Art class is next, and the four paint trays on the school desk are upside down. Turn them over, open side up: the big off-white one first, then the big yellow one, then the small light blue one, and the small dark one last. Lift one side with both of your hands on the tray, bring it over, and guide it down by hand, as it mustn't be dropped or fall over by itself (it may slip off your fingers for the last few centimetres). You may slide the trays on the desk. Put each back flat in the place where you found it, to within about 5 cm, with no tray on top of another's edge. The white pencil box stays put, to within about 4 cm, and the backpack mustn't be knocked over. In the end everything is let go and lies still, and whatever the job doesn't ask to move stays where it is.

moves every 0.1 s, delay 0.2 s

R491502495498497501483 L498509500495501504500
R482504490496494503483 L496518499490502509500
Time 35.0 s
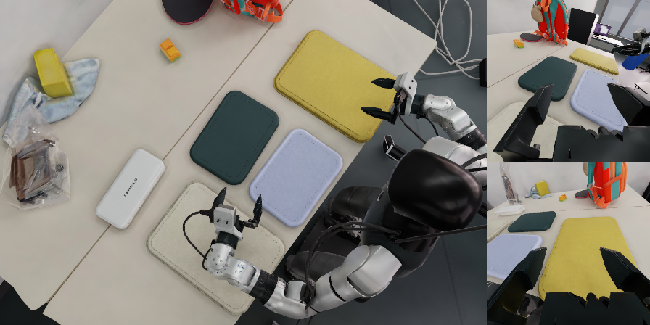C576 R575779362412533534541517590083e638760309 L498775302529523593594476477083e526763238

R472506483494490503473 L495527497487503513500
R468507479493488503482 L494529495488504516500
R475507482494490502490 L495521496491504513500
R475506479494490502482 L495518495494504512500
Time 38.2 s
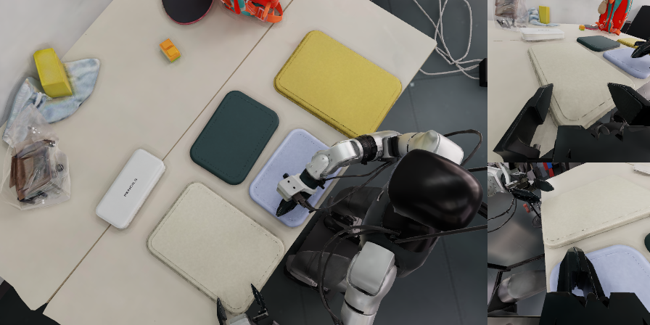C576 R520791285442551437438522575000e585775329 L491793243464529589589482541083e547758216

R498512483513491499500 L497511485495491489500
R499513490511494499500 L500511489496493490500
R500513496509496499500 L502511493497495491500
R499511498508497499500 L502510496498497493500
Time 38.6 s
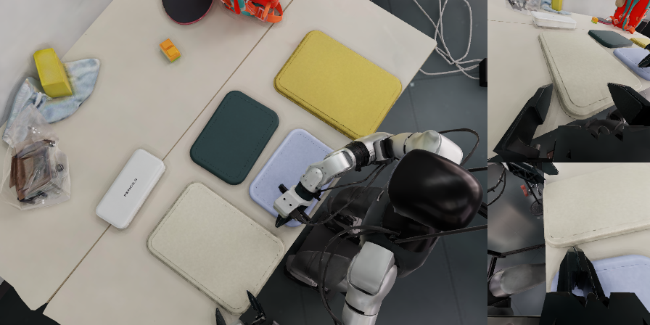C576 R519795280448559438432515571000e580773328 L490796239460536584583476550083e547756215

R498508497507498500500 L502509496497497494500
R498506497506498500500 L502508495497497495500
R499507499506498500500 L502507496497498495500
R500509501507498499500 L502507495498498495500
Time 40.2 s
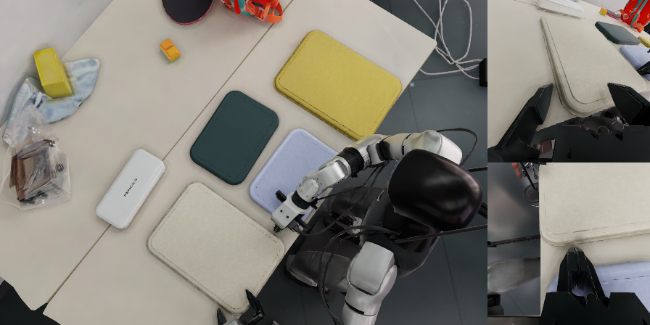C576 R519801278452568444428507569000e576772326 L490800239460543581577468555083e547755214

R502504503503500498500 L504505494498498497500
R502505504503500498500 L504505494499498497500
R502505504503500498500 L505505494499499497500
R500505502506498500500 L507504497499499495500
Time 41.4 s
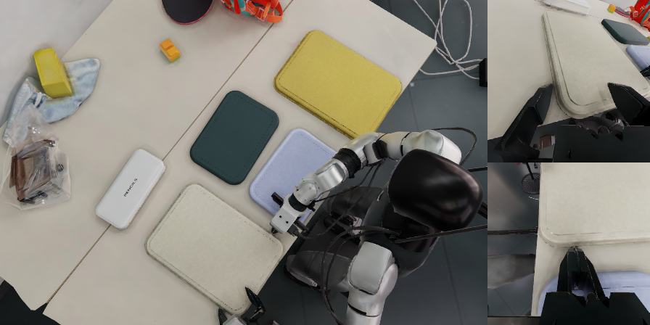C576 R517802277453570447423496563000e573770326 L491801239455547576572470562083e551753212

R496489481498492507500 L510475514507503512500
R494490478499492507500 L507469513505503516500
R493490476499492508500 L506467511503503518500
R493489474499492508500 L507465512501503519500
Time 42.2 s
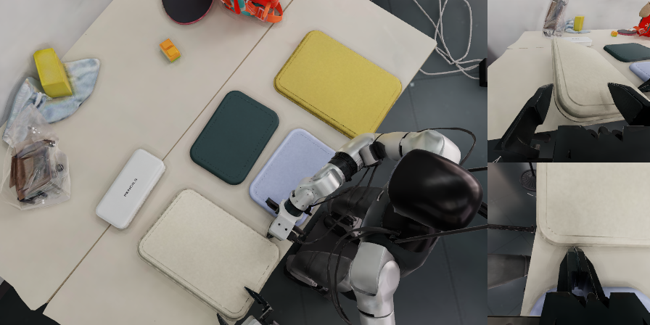C576 R514802273451569447419485557000e570768325 L489783239433525569571496570083e563752210

R493490477501492509500 L515467519497505518500
R492491478501493509500 L516470520497504517500
R493492480501493508500 L517473521497504515500
R493493481501493508500 L515476520498503513486
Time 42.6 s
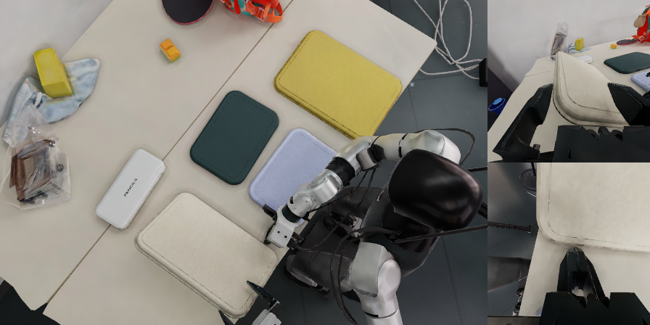C576 R513802270450568446417480553000e568768323 L490771242428510568569513571083e569751211

R493493483501494508500 L513478518498502512486
R492494484501494508500 L512482516497501510481
R493495485502495507500 L512485514497500508487
R493495488502495506500 L512488514498501505485
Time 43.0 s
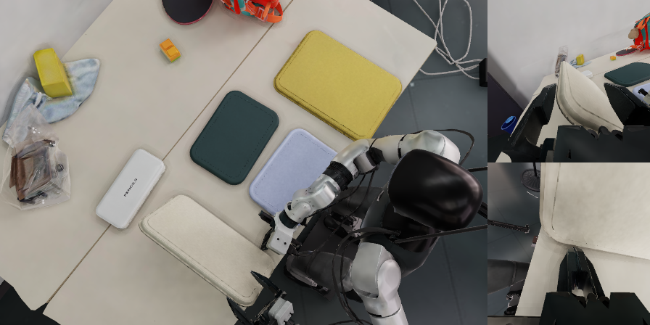C576 R511802266448565445416474548000e567767320 L494759248428494569565527571072e573752212

R495496491501496505500 L512490514499501504490
R496497497499498503500 L508491509503499502493e509503505
R497498500 L505493504507497500500
R498498501496500499500 L504497503509497496500
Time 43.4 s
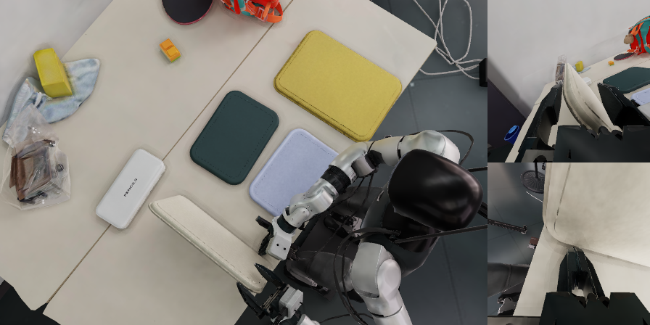C576 R509802263447563443416469545000e566767318 L498752254430487570563534570053e576753214

R498498501494502498500 L505499505509498494500
R498496505490504496500 L506502506511499492500
R499494509488506495500 L506504506512500491500
R499490515486507494500 L506506506512500489494
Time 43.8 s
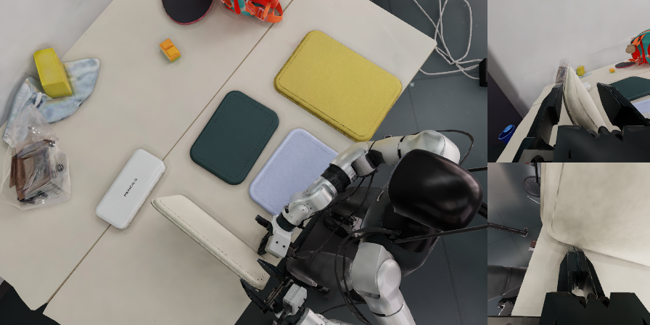C576 R509802264447560441416472547000e567767319 L499750256428481567562525574051e578754215

R500487517484508495500 L506507506512500489494
R500483520483509496500 L506507506512500488490
R499479521482509497500 L506507505512499489492
R499476524482509498500 L505506504511499489489
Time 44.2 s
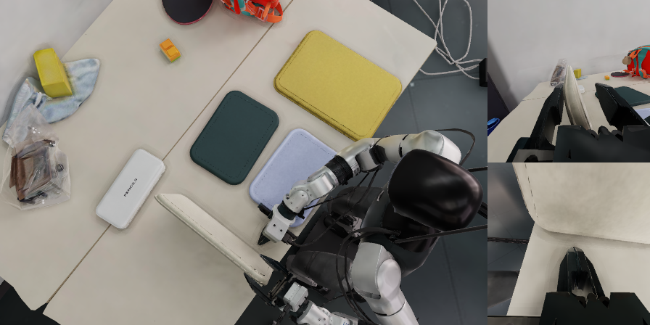C576 R509802270445556438420485558000e570770322 L500751259427479565564510576046e580755216

R500476526483509499500 L504505503510498490492
R502476528484509500500 L503504502507498492489
R503476528485508500500 L502503501505497494493
R504476529487508501500 L500503499501496496470
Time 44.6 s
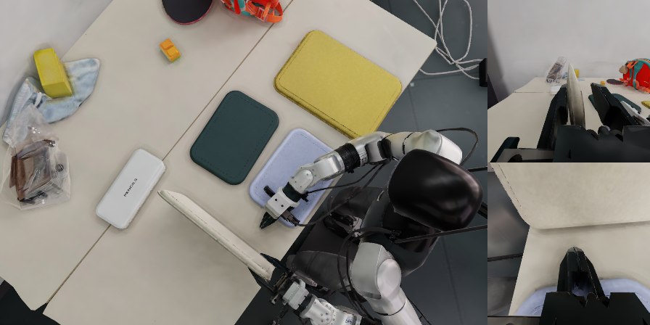C576 R510797281439546436429504571000e578772328 L502752261424478561564492577032e582755218

R504477528488508501500 L499504498499495497473
R505479527490508502500 L502501503495497500485
R505480527492507502500 L505498507492498503485
R504482525494506503500 L507497510488500506485
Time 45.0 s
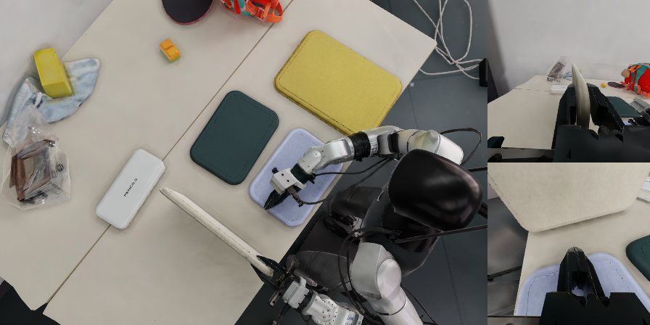C576 R512792292432538438438515577000e586774332 L501752261421479557560488579016e582755218

R504483523495506503500 L509496511486500509490
R503485519496505503500 L509500511483501511490
R502486516497504503500 L509503511482501512490e500496498
R500488510498502502500 L508507511481500512490e500498498
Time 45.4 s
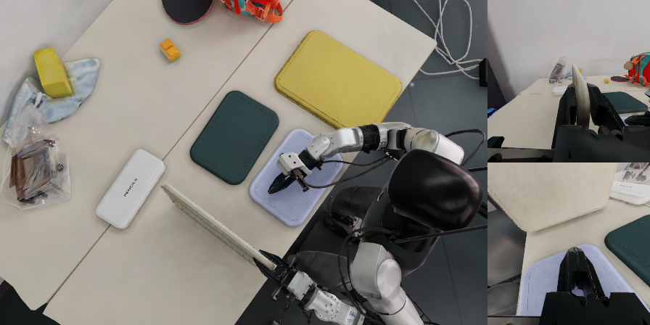C576 R515789302426534442445520581000e592774335 L503751264422480560561504579016e583755219

R499491507 L508510510481500512490
R499493503499500502500 L507514509481499512490
R498494502 L506516509480499512490
R498494501500500502500 L505520508480499512490
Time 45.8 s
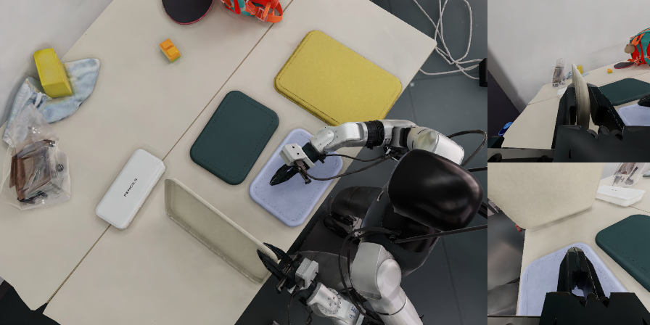C576 R515787306423532444448521583000e594773336 L505753268426483565559530575016e582756219

R498494501 L506521508480499512490
R498494501 L505524507481499512490
R498494501500500502500 L505525507481499512490
R498495500 L505527507481500511490
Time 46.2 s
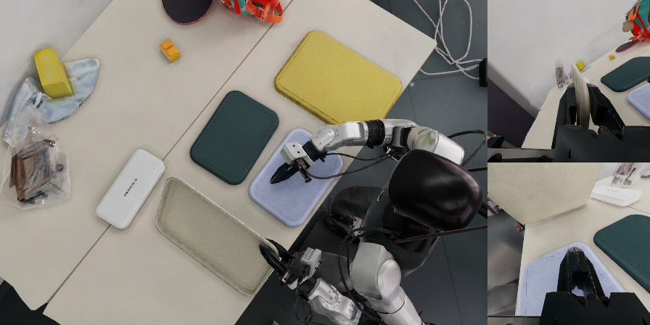C576 R515787307423532445449521583000e595773336 L506759270427487567551555566016e582759221

R498494500 L505528508480500511490
R498494500 L505529507480501510490
R498494501500500501500 L505529506480500509490
R498494501 L505529506480501508490
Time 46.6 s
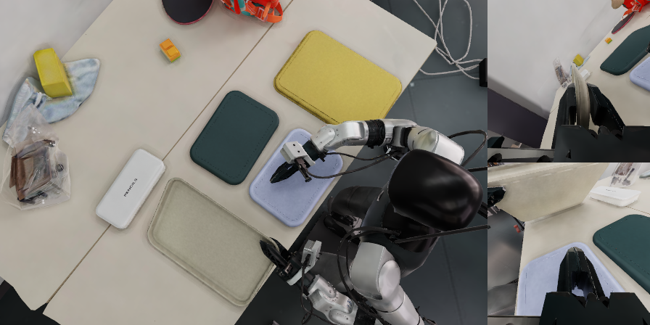C576 R515787307423532445449521584000e595773336 L506767272428492569543573553016e582762224

R498494500 L504529505479500508490
R497494500 L504528504479501507490
R497494500500500502500 L504524502481501506490
R497494500 L504518501487501504490
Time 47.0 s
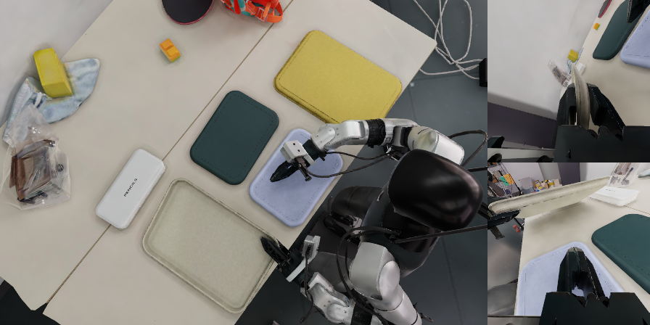C576 R516787308422532446450521584000e595773336 L507777275429502571532590530016e582764226

R497494500 L504515501489500503490
R498494500 L504513502490500502490
R498494500 L504512502491501502490
R498495500 L504509502492501502490
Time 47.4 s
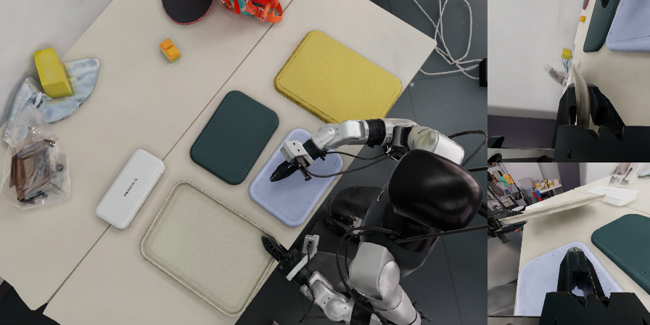C576 R515787308422532446450521584000e595773336 L507783275430510570527595513016e581765227

R498495499 L504509501491501501490
R498495499 L503509501490501501490
R498496500 L502509501490501501490
R498496500 L502506500494501500490
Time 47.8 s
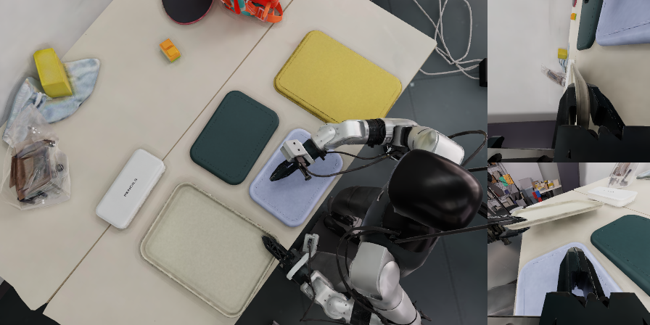C576 R515787308422532446450520584000e595773336 L508786275430516570524597502016e582765227

R498496500 L503503501
R498495499 L503501501
R498496499 L503501501
R499497499 L503501501
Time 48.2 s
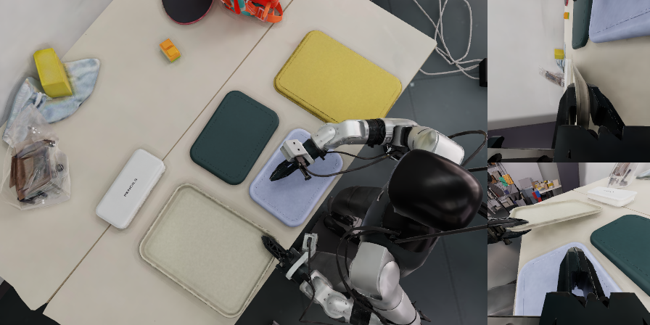C576 R515787308422532446451520584000e595773336 L507788275430520569523597495016e581765227

R499497499 L503501501
R499497499 L503501501
R499497499 L503501501
R499497499 L503501501
R499497499 L503501500
R500498499 L502501500
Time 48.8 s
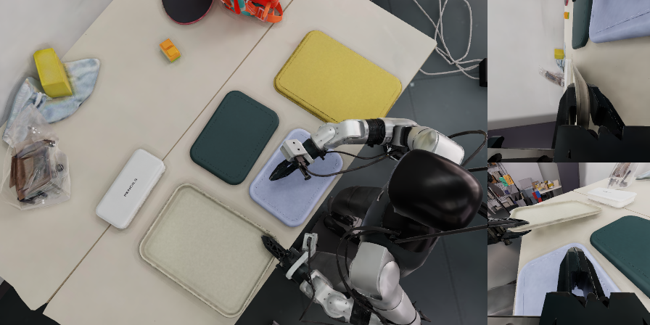C576 R515786308422532446450520584000e595773336 L507788275430520569523597495016e581765227

L502501500
L502501500
L502501500
L502501500
L502501500
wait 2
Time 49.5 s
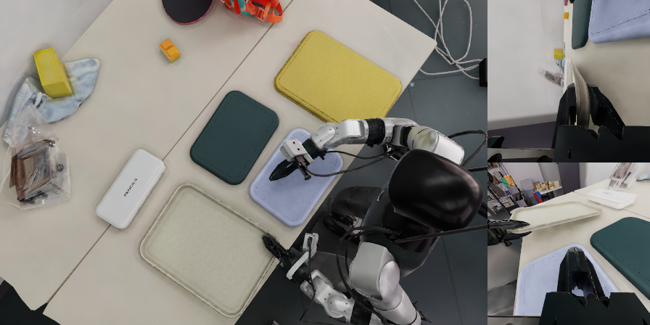C576 R515786308422531446450520584000e595773337 L508788275430521569523597495016e582765227

hold
R502502501502499501517 L498511497493500496514
R505503503504498502517 L496522493486500492512
R509506505506496503529 L495522493482502490522
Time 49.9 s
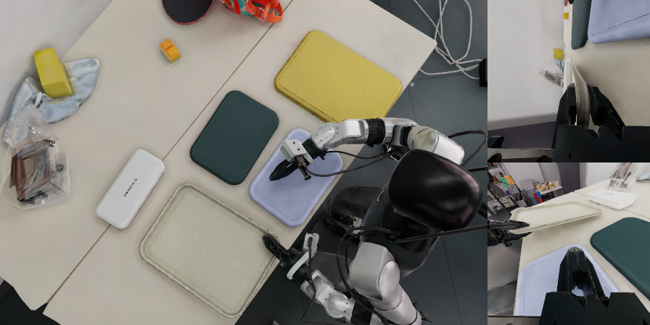C576 R515786308422531446450520584002e595773337 L508789275431522569524597494016e581765227

R512508505507495503518 L494515496482504491514
R515508506506494503526 L496507498482506491513
R517509508506494503518 L497503498483506492507
R520508510505494504527 L501500495484506492500
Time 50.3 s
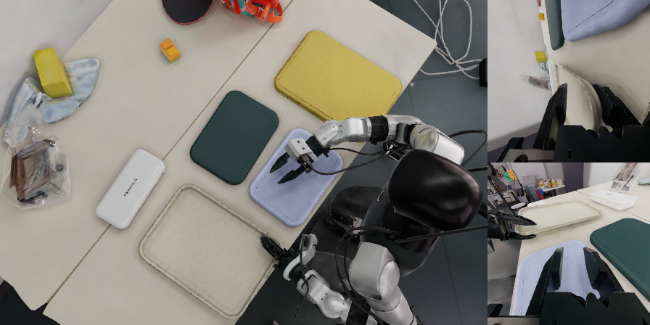C576 R518787310423531444445514582035e598772338 L508797274438544565535589473040e579765225

R521507511504493504519 L504498492485506492500
R522505513503494504527 L509497487488503491500
R523504515502495503518 L512497482491501491500
R525502516500496503510 L515497478493498491500
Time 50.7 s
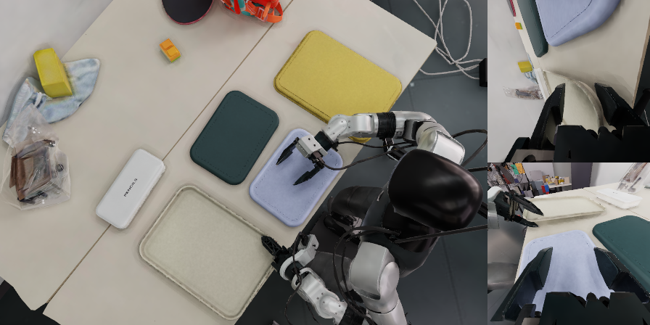C576 R526789313427531439438508578068e604770340 L511798272450563559541577452045e575763221

R525501517498497503500 L515496477494497492500
R525499519496499502500 L516492478495496493500
R526497521495501502500 L515490478496496494500
R526496524494503501500 L512485482496497498500
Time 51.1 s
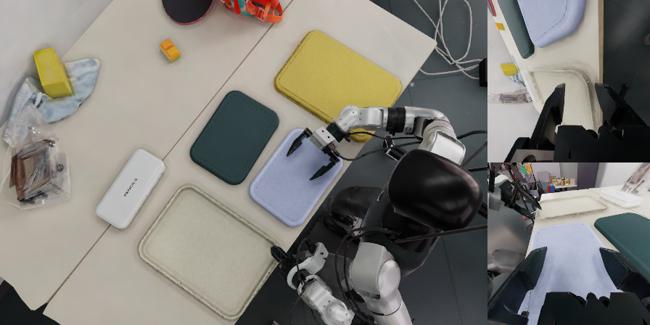C576 R535791318430529435434506575081e610768341 L518799265458574552551567446045e577757217

R526495526493505501500 L509482485496498500500
R525495529492507500500 L507483500501503499500
R526495530492509500500 L505487513506506497500
R526495533493511500500 L505491528511510494489e484511497
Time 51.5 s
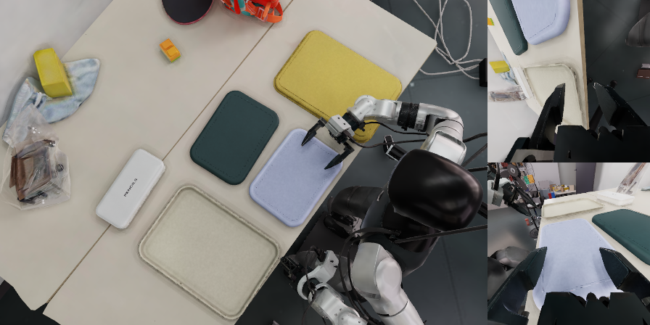C576 R544790325428523435436512576081e617766340 L523795259460579548555562444045e582751215

R526496535493512499500 L505494536513511493489e479519500
R525496536494514499500 L506496541514513491482
R525496537494515499500 L507499540513513489487
R518497527496512499500 L505500527509509491493
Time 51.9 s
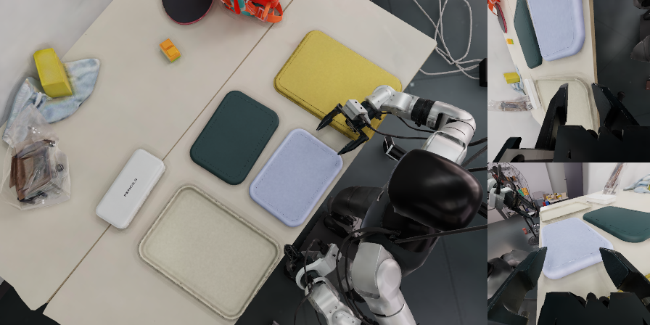C576 R553788335421518442445520581081e623763339 L525791269471573562552566445033e577753214

R518498528497512499500 L506501527508508491487
R521499529497513498500 L506501532508509492488
R520500528497512497500 L505500530507509493493
R520499528498513497500 L508501530506509492487
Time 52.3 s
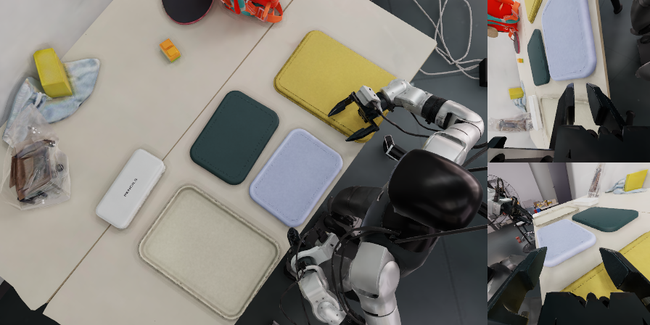C576 R559787344414516452457525587081e627761337 L527791281487567573551568447016e568759216

R522500529498514497500 L510501533505510491488
R523501528498514497500 L509500533505510492500
R523501529498514496500 L513501533504511491500
R525501529499515496500 L515501534504512491500
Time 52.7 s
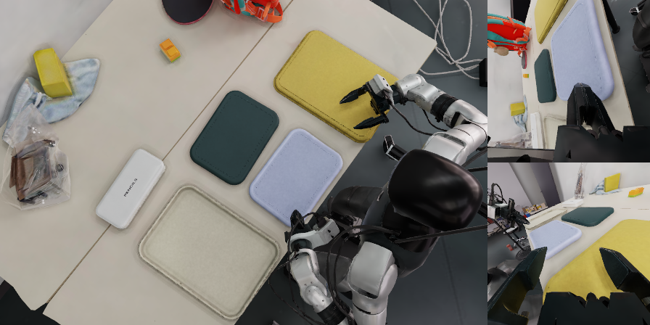C576 R566787352408516465470528591081e630759336 L530790294501561579549569446000e559766220

R525501528499515496500 L515500535504512492500
R526501528499514496500 L518502534502512492500
R526501527500514495500 L520502534501513493500
R527501528500514494500 L521502535500513494500
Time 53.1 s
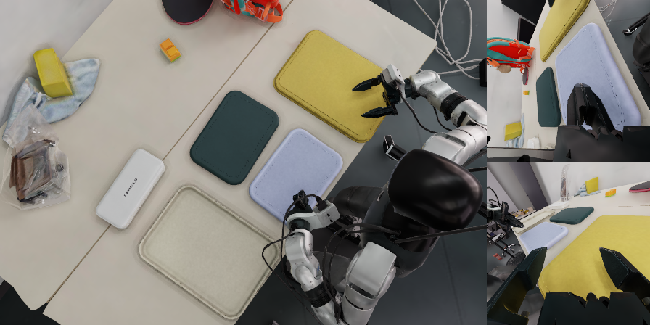C576 R572786361404518479485530594081e632757335 L535790306518555581547568443000e551771229

R527501526500514494500 L523504534499514496500
R527501527501514494500 L525505533498514498500
R528502525501514494500 L526506532497515499500
R528502524501513493500 L527507531496515501500
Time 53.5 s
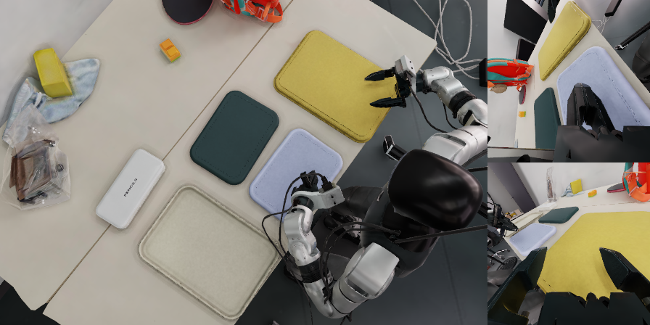C576 R580786368403522492499531595081e634755334 L543790318535552578541566437000e546775240

R528503523501513492500 L527508529496515503500
R526503521501512492500 L526508527496513504500
R526506519500512491500 L527510526496514506500
R526508518500511491500 L528511525495514508500
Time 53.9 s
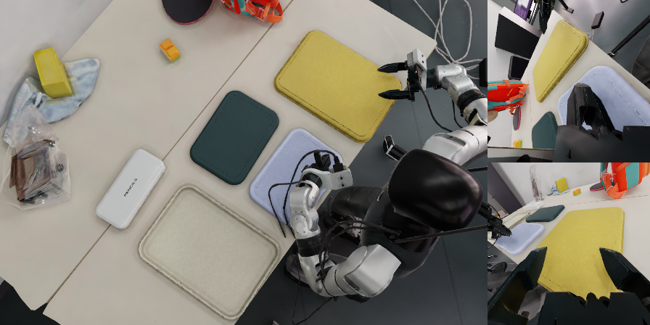C576 R587787375404528505513530595081e635753334 L553791329548555569529564429000e543776252

R523508515499510491500 L522511520496512509500
R521511511498509491500 L519513516496511510500
R519514507497507491500 L514513513497510511500
R517515505496506491500 L513511513498510510500
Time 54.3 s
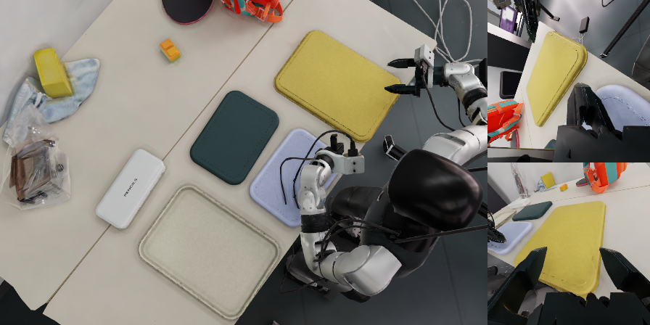C576 R592789380407534514524529593081e636752334 L562794336554560559514563423000e542776262

R515513503497505492500 L508507510499506508500
R511513501497504493500 L503507506498505507500
R510513500497503493500 L498507504498504507500
R509514499496503493500 L496507504499503507500
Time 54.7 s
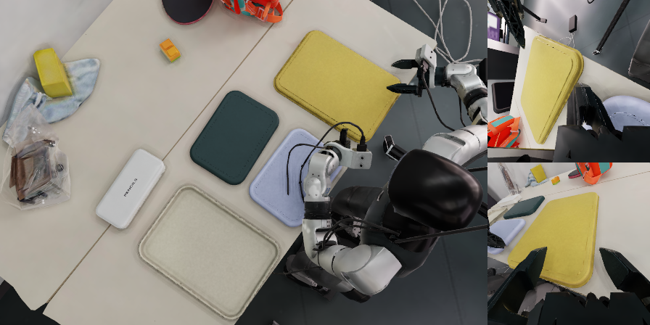C576 R595792381411541518532530590081e636751334 L568800339553568550498560420000e542774269

R509513499496503494500 L497506503499503507500
R509512499497503494500 L498505504500503507500
R509512499497503494500 L497504505499503507500
R509513499497503494500 L497505504499503507500
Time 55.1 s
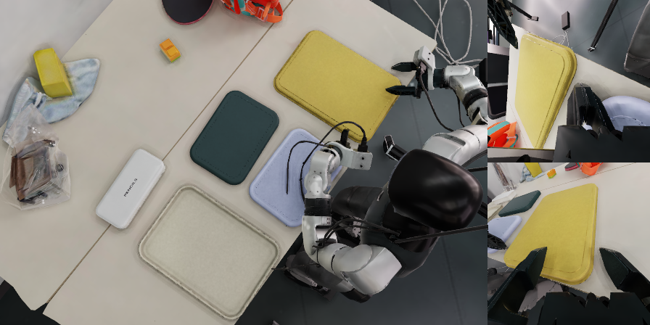C576 R595795381412545518534532588081e636752334 L568803339550573546491557418000e541773271

R509510499498502495500 L495505503498501505500
R508507500499502496500 L494505501498500504500
R509505501499502496500 L494504501498500503500
R508504501499502496500 L494504500498500503500
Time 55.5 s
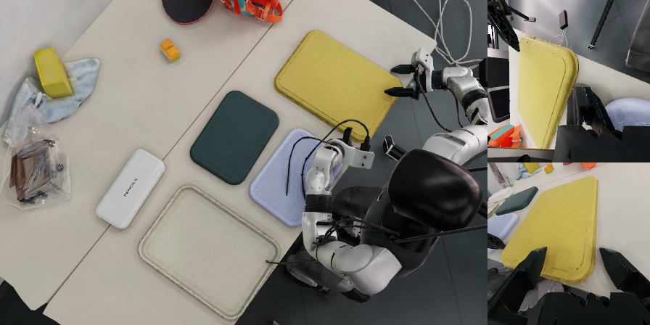C576 R596797380414547518536533587081e636752334 L569804340549574545487558419000e541772272

R508504501499502496500 L493504500498499503500
R509504501499501496500 L493503500498499503500
R510504500499501496500 L493504500498499503500
R510504500499501496500 L493504500498499503500
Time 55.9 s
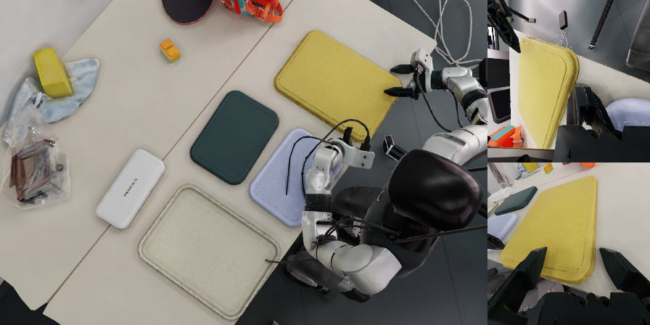C576 R595797380414547518537533587081e636752334 L569804340550574545486558420000e541772273

R509504500499502497500 L493504500498499503500
R509504500499502497500 L493504500498499503500
R509504500499501496500 L493504500498499503500
R509504500499501496500 L493504500498499503500
R509504500499501496500 L493504499498499503500
R509504500499502497500 L493504499498499503500
R509504500499502496500 L493503500498499503500
R508504501500502497500 L493504500498499503500
R507504500500501497500 L493504499497499503500
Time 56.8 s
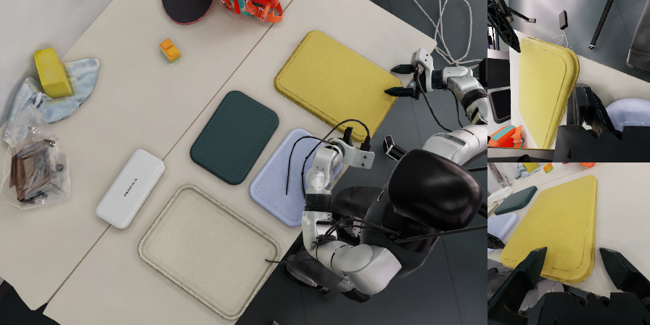C576 R596797380414548518537533587081e636752334 L569804340550574545486558420000e541772273

R507504501 L493504499498499503500
R507504501 L493504499498499503500
R506503500 L493503500498499503500
R506503499 L493503500497499503500
